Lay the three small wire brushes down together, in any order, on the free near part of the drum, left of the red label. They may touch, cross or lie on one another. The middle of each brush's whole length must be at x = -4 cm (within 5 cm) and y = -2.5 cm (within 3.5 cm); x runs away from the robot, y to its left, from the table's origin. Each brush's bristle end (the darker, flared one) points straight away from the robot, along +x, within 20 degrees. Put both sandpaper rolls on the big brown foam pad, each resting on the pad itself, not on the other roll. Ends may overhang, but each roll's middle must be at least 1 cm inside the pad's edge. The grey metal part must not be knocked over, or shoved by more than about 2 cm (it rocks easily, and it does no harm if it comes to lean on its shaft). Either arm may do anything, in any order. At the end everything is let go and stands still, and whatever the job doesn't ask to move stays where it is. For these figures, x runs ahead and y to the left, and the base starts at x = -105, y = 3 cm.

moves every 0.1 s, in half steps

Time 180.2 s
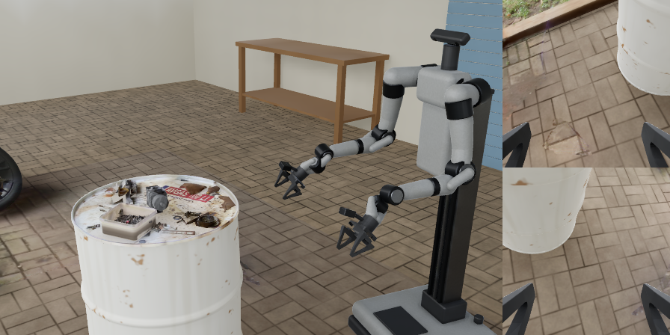C520 R530724784427568490466476591089e643668811 L577720648434565463468521593090e684668699

L496498500500504500500e500498496
L483490506499512502500e498490482
R497496501 L470486512499524502500e498478461
L460478508498536499500e495464440
L465472502497544497500e495448423
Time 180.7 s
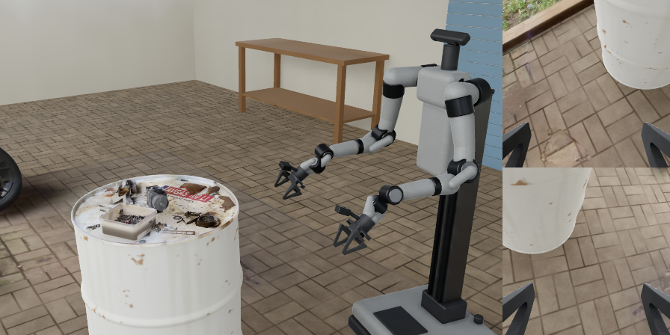C520 R530724784427568490466476591089e643668811 L572720652429566477488521597090e684662690

L478472490496548494500e497432411
L504476474494550487500e501416406
L533478446493548478500e507398404
L562468415493542474500e510382405
L592454381494536470500e518366413
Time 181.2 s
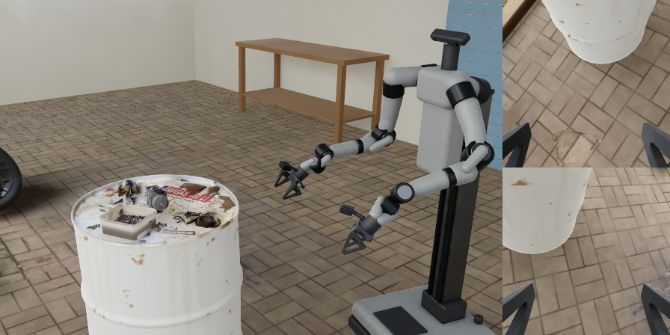C520 R530724784427568490466476591089e643668811 L580717645438579506533519593090e686640669

L624436354494526466500e528356425
L650412335494516466500e537348441
L668388328495508468500e546348458
L683366328496498471500e554352476
L689352345497492475500e559362492
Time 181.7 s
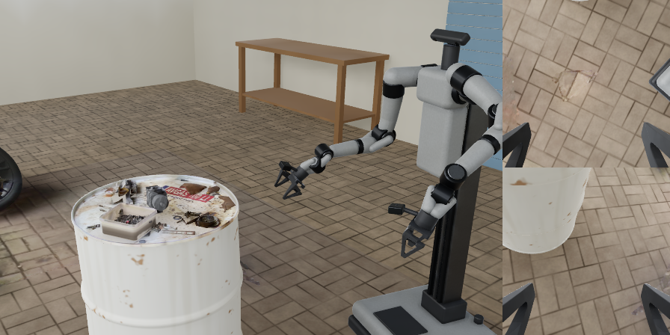C520 R530724784427568491466476591089e643668811 L617700613464593511547508588090e695609658

L690346371499488480500e562374506
L680350397501484485500e560392516
L659362423502484490500e556410521
L631384449500486494500e549430523
L597414470501490498500e537450520
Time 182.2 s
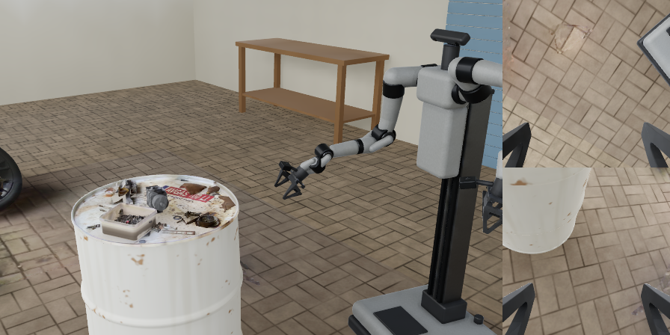C520 R530724784427568490466476591089e643668811 L664665589477597508535500594090e709583661

L556448487502494501500e523470513
L519476496e509488505
L496490500
L489496502
L490498503
L490496503
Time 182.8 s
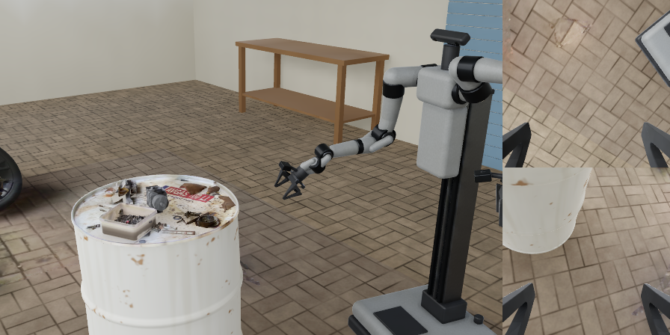C520 R530724783427568490466476591089e642668811 L670661587478597508532499595090e712580663

L490496503
L493498502
L496498500
hold
B505499497
B509498494
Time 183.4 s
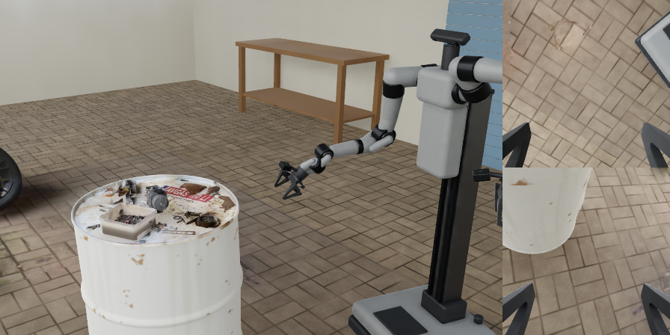C520 R530724784427568490466476591089e642668811 L669661587477597509533499594090e711580663

B514496492
B517495490
B519494490
B519494490
B519495490
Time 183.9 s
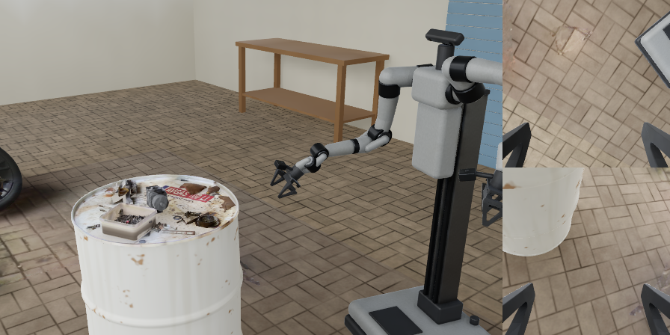C520 R525724787427568492468476592089e638668812 L659661587477597509536499593090e703580661

B519495489
B519495489
B519495489
B519494489
B519494490
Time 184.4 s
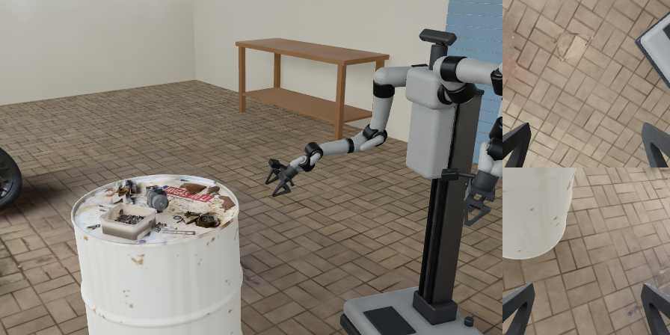C520 R520724791427568494471476593089e634668812 L648661588477597510538499592090e695580661

B519494490
B519494490
B519495490
B519495490
B519495489
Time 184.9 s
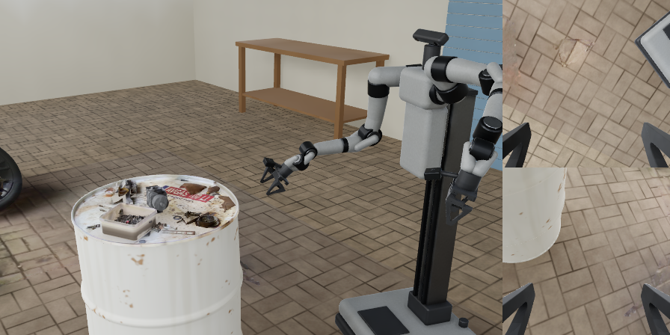C520 R514724795426568496473476593089e628668813 L637661588478597511541499591090e686580660

B519495489
B519494489
B519494489
B519494490
B519495490
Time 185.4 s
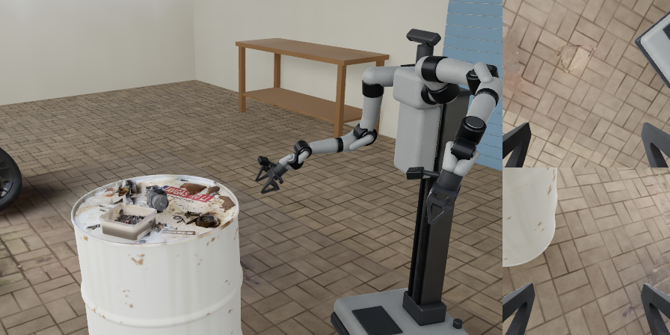C520 R508724800426568499476476594089e623668815 L624661590478597511543499590090e675580660

B519495490
B519495490
B519495490
B519494490
B518494489
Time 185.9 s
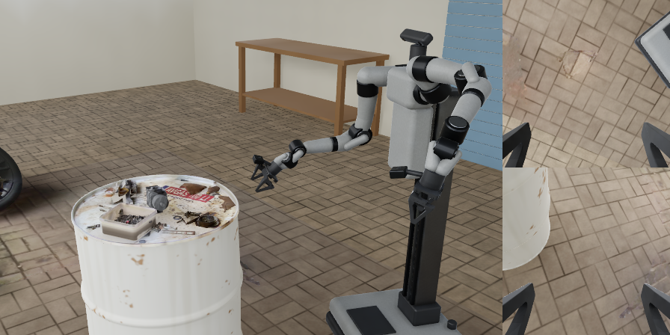C520 R503724804426568500479476595089e619668816 L614661591478597512546499589090e667580659

B518494489
B519495489
B519495489
B519495490
B519495490
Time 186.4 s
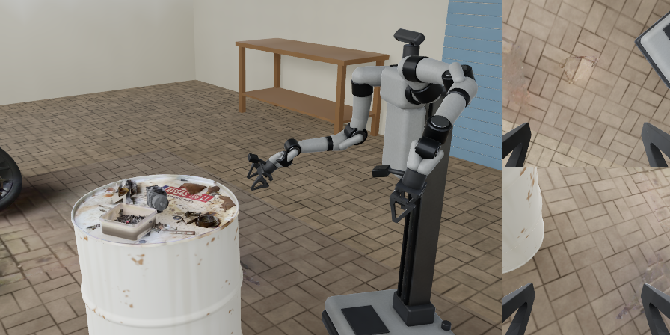C520 R498724809426568503481476595089e614668817 L603661592479597513548499588090e657580659

B519495490
B519495490
B519494490
B519494489
B519494489
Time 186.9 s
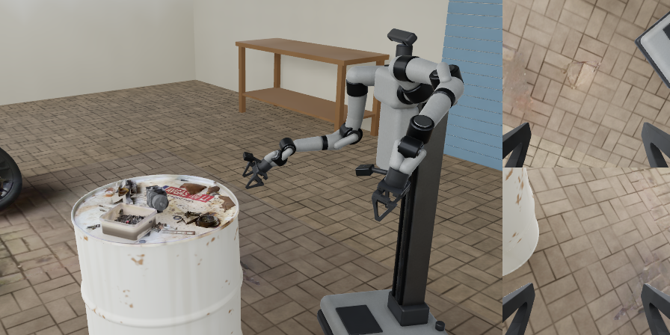C520 R493724814426568505484476596089e608668819 L591661595479597513551499586090e647580660

B519495489
B519495490
B519495490
B519495490
B519495490
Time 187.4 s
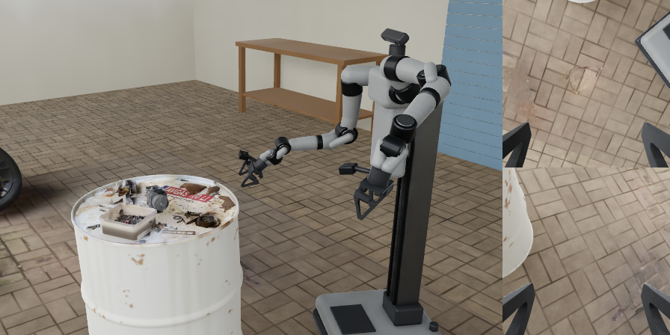C520 R488724819427568507487476596089e604668821 L580661597479597514553499585090e638580661

B519495489
B519494489
B519494489
B519494490
B519495490
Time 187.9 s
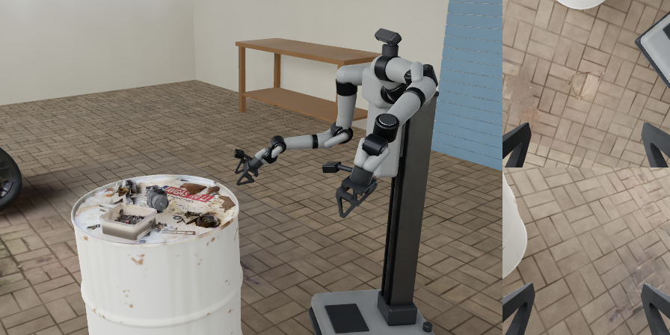C520 R483724824427568509490476597089e599668822 L568661600480597514556499583090e629580662

B519495490
B519495489
B519495489
B519495489
B519495490
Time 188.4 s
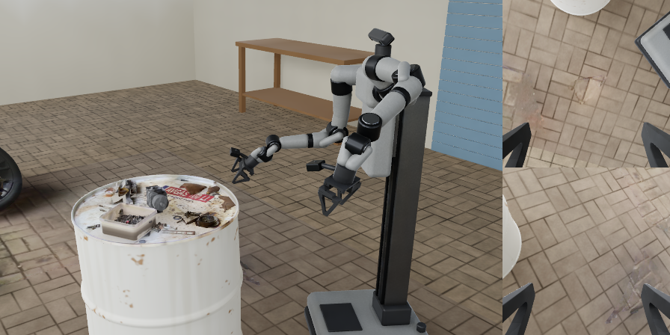C520 R479724829427568511493476597089e594668824 L557661602480597515558499581090e619580663

B519495490
B519495490
B519495490
B519494489
B519494489
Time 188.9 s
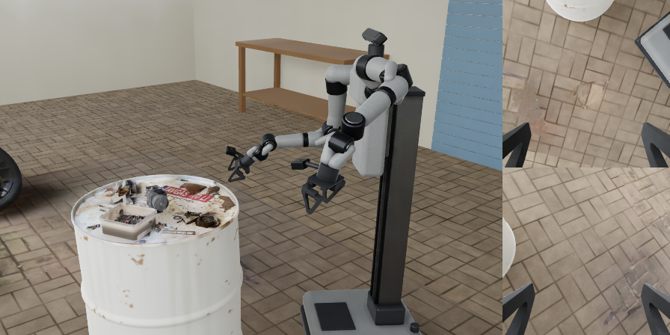C520 R474724835428568513495476597089e590668826 L547661605481597515560499580090e610580664

B519494489
B519495490
B519495490
B519495490
B519495490
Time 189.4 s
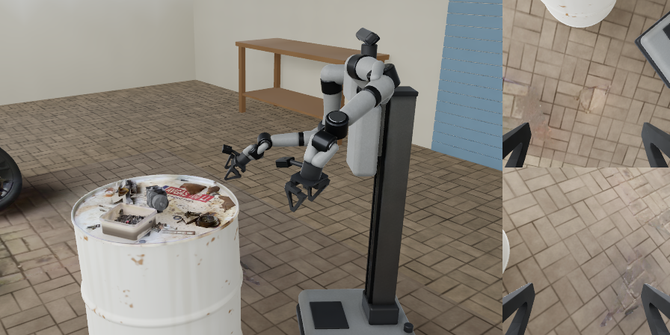C520 R470724840428568515498476597089e585668829 L536661609481597516563499578090e601580666

B519495489
B519495489
B519495489
B519495490
B519495490
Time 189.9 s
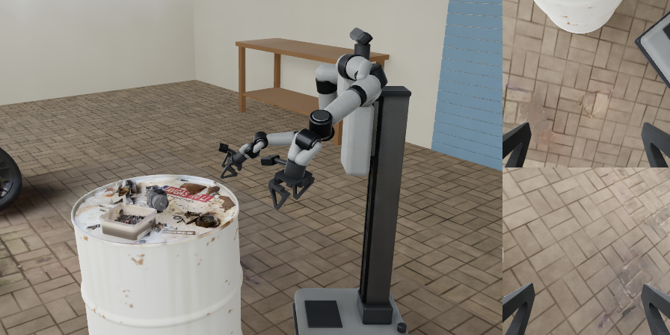C520 R466724846428568517501476597089e581668831 L525661613482597517565499576090e592580668

B519495490
B519495489
B519495489
B519495489
B519495489
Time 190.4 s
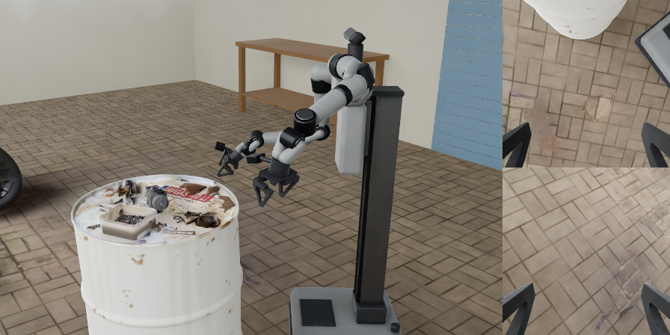C520 R462724851429568519503476597089e577668833 L515661617482597517567499574090e584580670

B519495490
B519495490
B519495490
B519495490
B520495490
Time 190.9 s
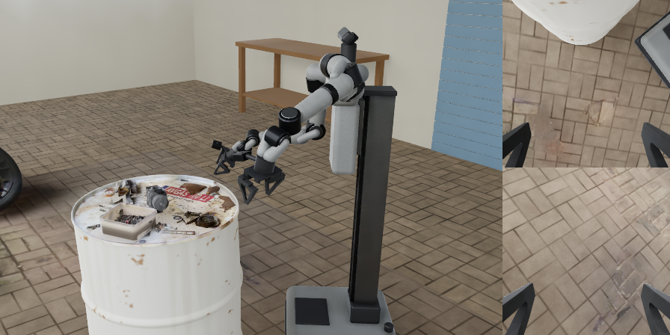C520 R458724857429568521506476597089e572668836 L505661621482597518569499573090e575580672

B519495489
B520495489
B519494489
B519495489
B519495490
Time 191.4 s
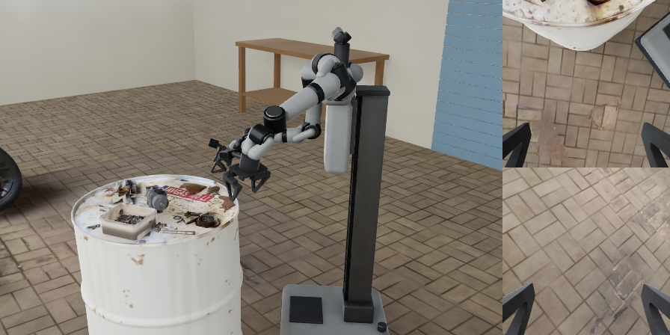C520 R454724863430568523509476597089e567668839 L494661626483597518571499570090e565580675

B519495490
B519495490
B519495490
B519495489
B519495489
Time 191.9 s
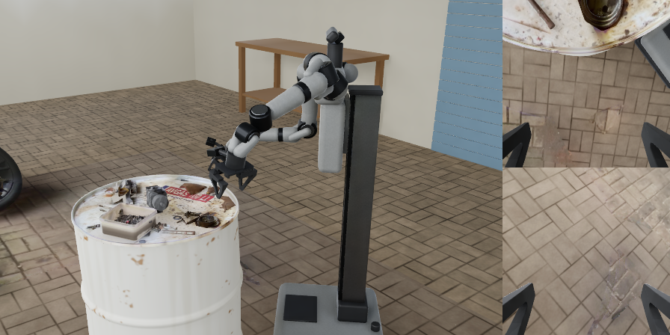C520 R451724869431568525512476596089e563668841 L483661631484597519573499568090e556580678

B519495489
B519495490
B519495490
B519495490
B519495490
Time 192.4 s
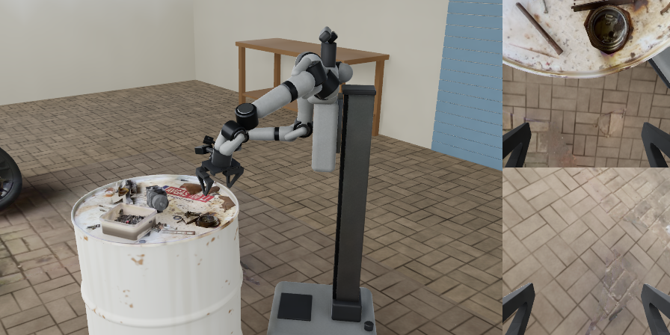C520 R448724875431568527514476596089e559668844 L474661636484597519575499567090e548580681

B520495489
B520495489
B520495489
B519495490
B519495490
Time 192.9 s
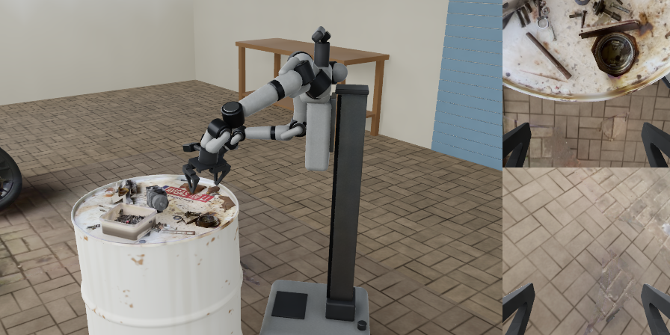C520 R444724881432568529517476596089e555668847 L463661642485597519577499564090e539580685

B519495490
B519495489
B519495489
B519495489
B519495489
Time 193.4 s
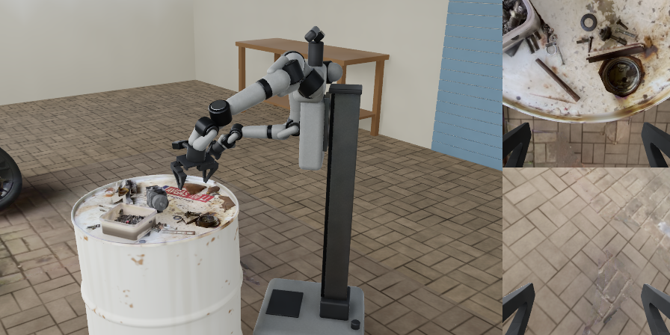C520 R442724887433568531520476595089e551668850 L455661647485597520578499562090e531580688

B519495490
B519495490
B519495490
B519495489
B519495489
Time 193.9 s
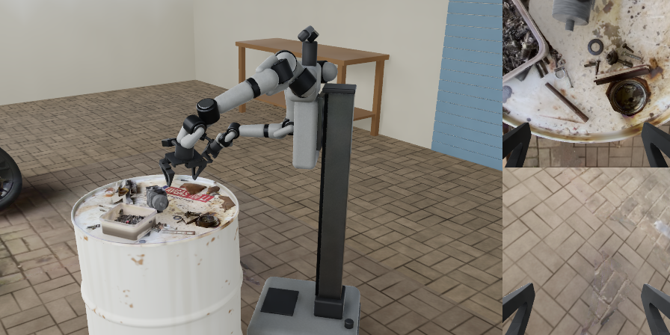C520 R439724893434568533522476595089e548668854 L445661653486597520580499560090e523580692

B519495489
B519495490
B519495490
B519495490
B519496490
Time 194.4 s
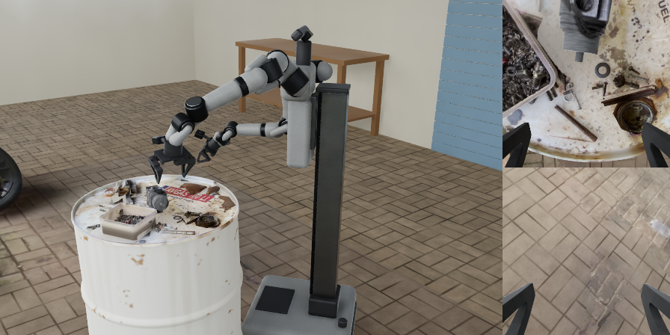C520 R436724900435568535525476594089e543668857 L435661660486597521582499557090e513580696

B519496489
B520496489
B520495489
B520495490
B519495490
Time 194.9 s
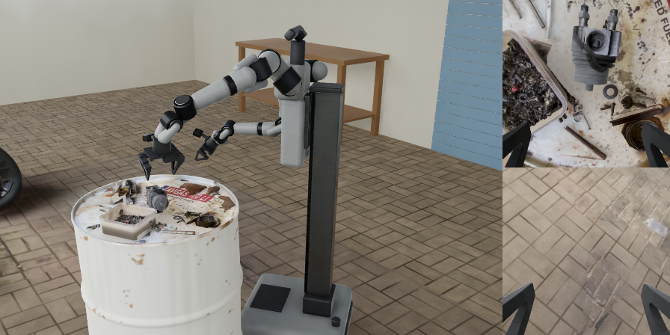C520 R434724906436568536528476593089e540668860 L426661666487597521583499555090e506580700

B519495490
B519495490
B519495489
B519495489
B519495489
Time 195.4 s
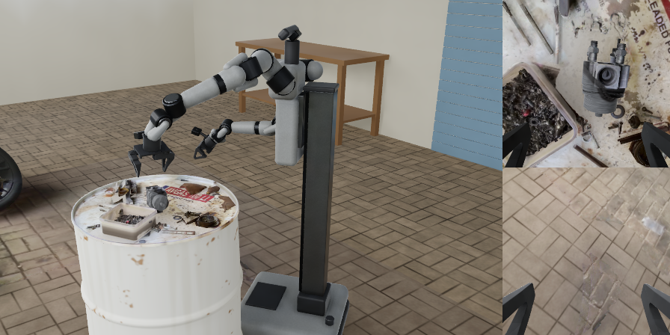C520 R432724914437568538531476592089e536668864 L417661674488597521585499553090e497580705

B519495490
B519495490
B519496490
B519496489
B519496489
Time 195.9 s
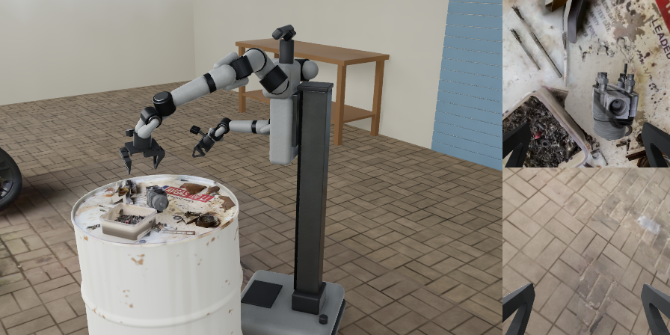C520 R429724920438568540533476591089e533668868 L408661681488597522586499550090e489580710

B519495489
B519495489
B519495490
B520495490
B520495490
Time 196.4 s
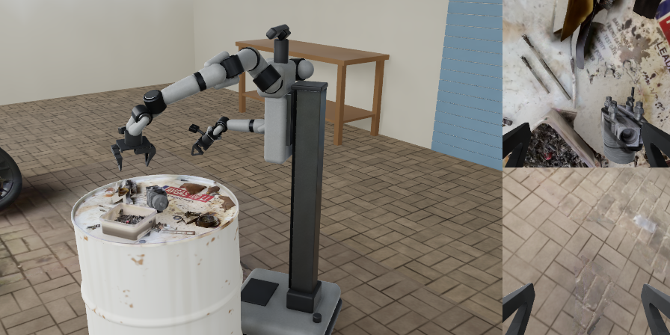C520 R428724927439568542536476590089e529668872 L399661688489597522588499548090e481580715

B520495490
B519495489
B519496489
B519496489
B519496490
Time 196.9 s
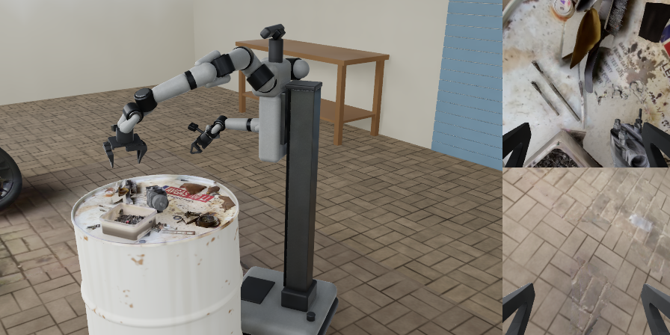C520 R426724933441568544538476589089e526668875 L391661696489597522589499545090e474580720

B514497493
B510498496
B505499498
hold
hold
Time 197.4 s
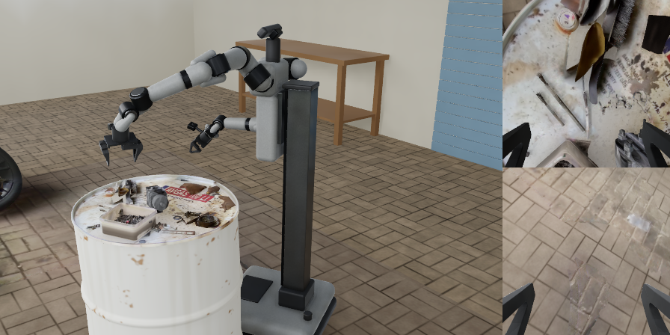C520 R425724936441568544539476589089e524668877 L387661699490597523590499544090e470580723

hold
B505503500
B508506500
B512509500
B514511500
B514511500
B514511500
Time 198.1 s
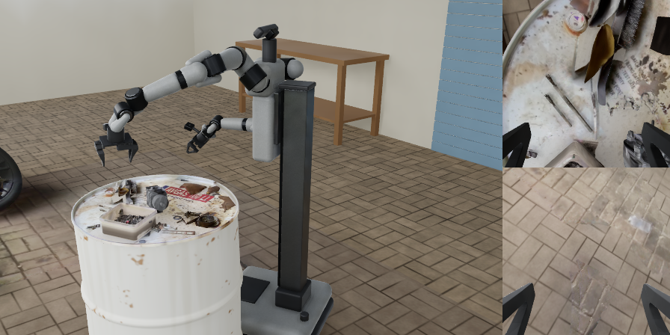C520 R421724935441568544539476589089e521668876 L383661698490597523590499544090e467580721

B514511500
B514512500
B514512500
B514512500
B514512500
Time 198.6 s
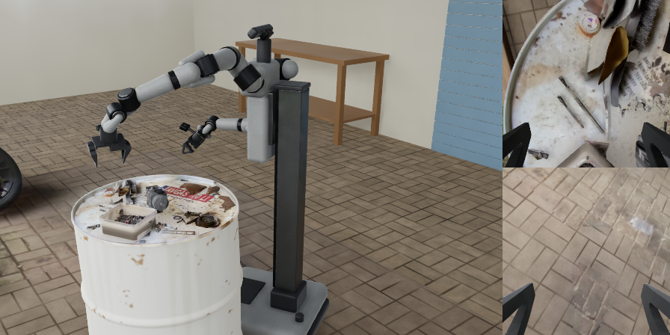C520 R416724933441568544539476589089e515668874 L378661696490597523590499544090e461580720

B514511500
B514511500
B515511500
B515511500
B511509500
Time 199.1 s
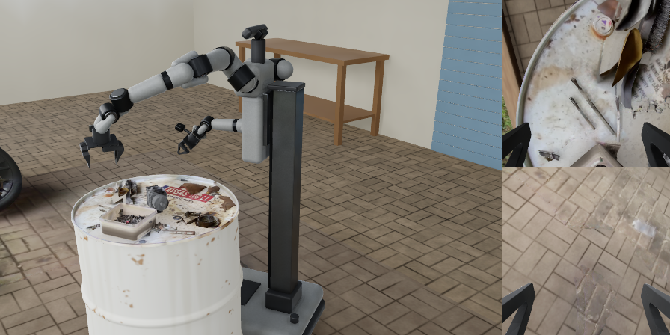C520 R409724931441568544539476589089e509668872 L372661694490597523590499544090e455580718

B507506500
hold
hold
hold
hold
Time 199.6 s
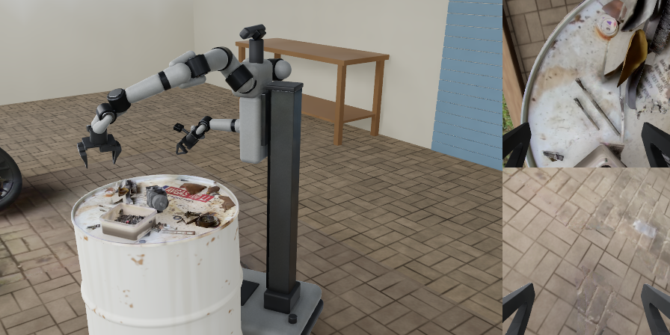C520 R408724931441568544539476589089e507668871 L370661693490597523590499544090e453580717

L520522496494498496460
L539544490490496491460
L534538492492498492460
L531536486492496492464
L538544483490496491480
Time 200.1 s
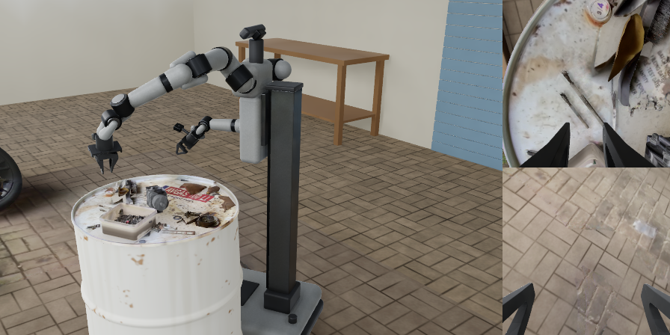C520 R408724931441568544539476589089e507668871 L375667693494598519589497546026e454580717

L548556486488496488493
L550558485486496489500
L546554484487496490500
L543552483489496490500
L527534488492498492500
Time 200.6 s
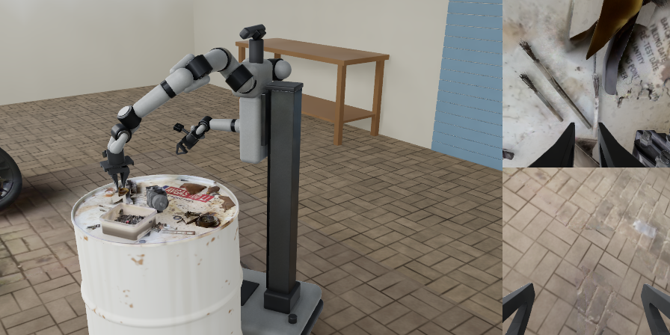C520 R408724931441568544539476589089e507668871 L387681690503600509586493550018e455581716

L519530494493500494500
L515530495494500496500
L520536496496500495500
L516532497
L512524497497500497500
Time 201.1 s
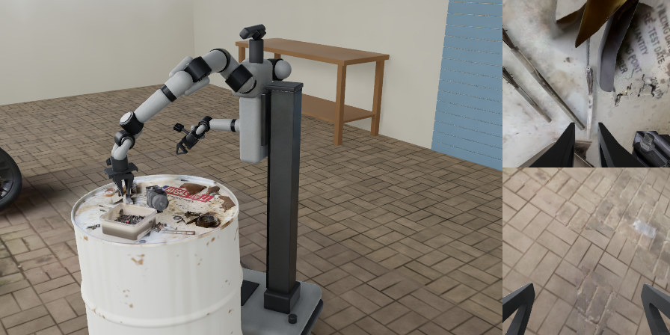C520 R408724931441568544539476589089e507668871 L391687688506600506586492550018e454583716

L510520498
L508518499
L509520496498500496500
L510520498
L508516499
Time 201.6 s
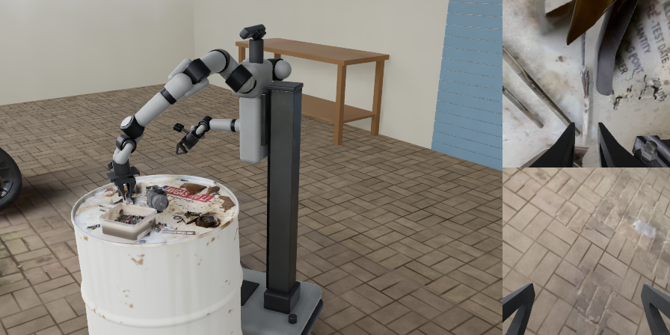C520 R408724931441568544539476589089e507668871 L392690688508600505586491551018e453585716

L505508498
L503506497
L503506497
L501506497
L501504497
L502504499
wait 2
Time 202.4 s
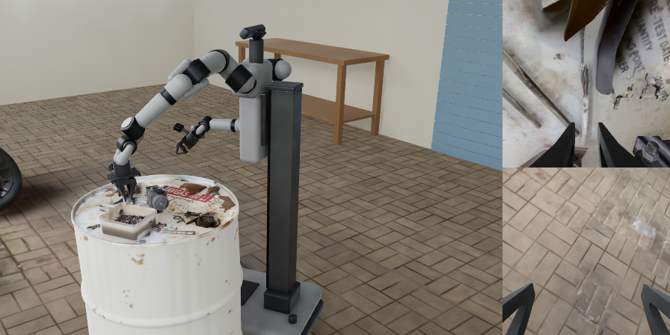C520 R408724931441568544539476589089e507668871 L393691688508600505586491551018e453585716

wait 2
L500516500
L502530499
L503534501497500499500
L501526502
L497518499
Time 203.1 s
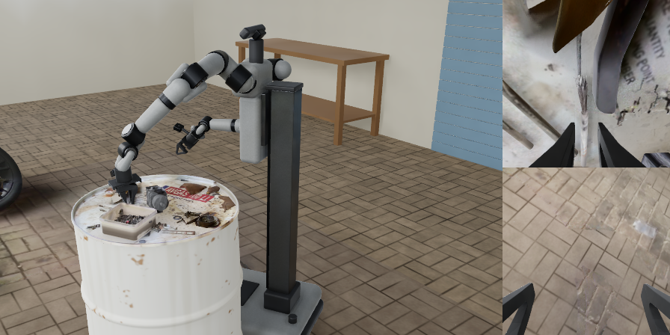C520 R408724931441568544539476589089e507668871 L394698688508600504586491550018e451589717

L501514493
L498512495
L496512500
L496514502
L496510502
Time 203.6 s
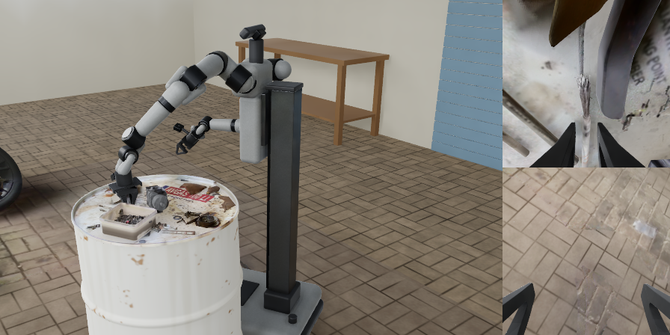C520 R408724931441568544539476589089e507668871 L394700687509600503586491550017e450591717

L498510501500500500482
L498510501500500500483
L502508505501502497493
L502508505501502497494
L503508507502500499494
